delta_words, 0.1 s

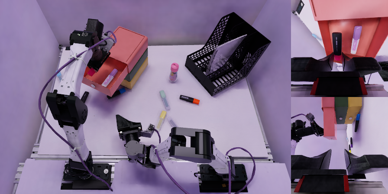R -125 836 376, -20 0 98, -1 100 0, 46. L -244 736 588, -8 92 39, 83 27 -48, 27. Camera 972, -1 86 50, 100 1 0

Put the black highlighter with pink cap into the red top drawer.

R right 0 tipaway 0 close 1 L left 2 down 9 away 14 tipaway 4 ccw 4 tipleft 1 close 27
